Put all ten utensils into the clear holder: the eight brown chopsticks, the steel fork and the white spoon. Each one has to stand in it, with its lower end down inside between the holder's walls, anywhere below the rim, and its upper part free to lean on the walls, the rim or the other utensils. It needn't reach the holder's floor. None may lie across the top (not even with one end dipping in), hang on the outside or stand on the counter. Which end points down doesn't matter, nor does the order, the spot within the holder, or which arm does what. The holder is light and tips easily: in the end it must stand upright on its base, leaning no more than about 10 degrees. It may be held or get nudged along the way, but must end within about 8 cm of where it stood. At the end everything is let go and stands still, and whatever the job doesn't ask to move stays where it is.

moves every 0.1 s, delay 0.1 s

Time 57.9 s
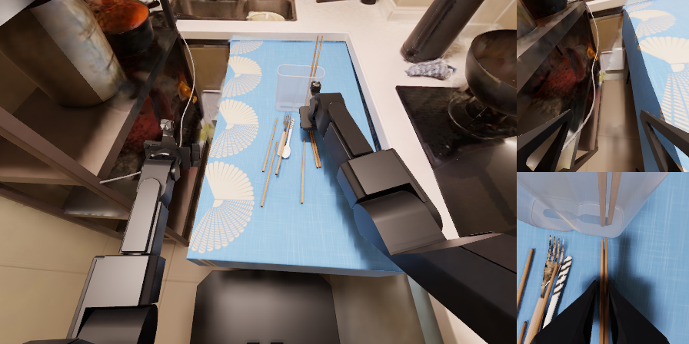C560 R544634373498591541600500505016e570590279 L439629351491552585599514502099e434606232

R501502499500500499494
R501502498500500500495
R500502498499500500495
R500502499500500500495
R500502499500500500495
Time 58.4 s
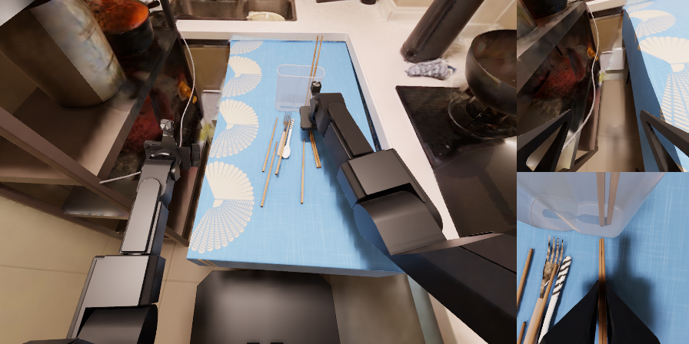C560 R544634373498591542600500505009e571590279 L439629351491552585599514502099e434606232

R500502499500500500506
R499496496
R500489494
R499475491
R499461492
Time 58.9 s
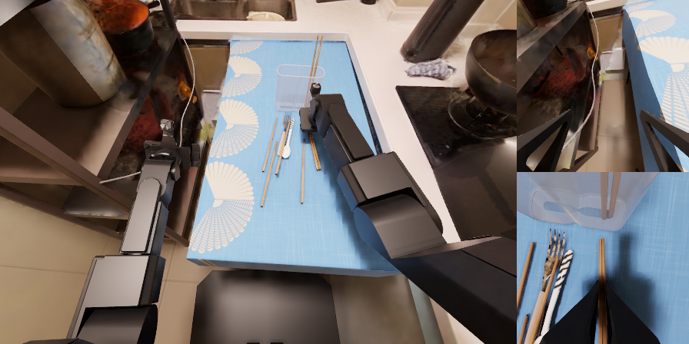C560 R544634370498592538600501505009e571591277 L439629351491552585599514502099e434606232

R498441496512500500500
R495428497520500501500
R493422494527500501500
R493420494532500501500
R493418500534499502500
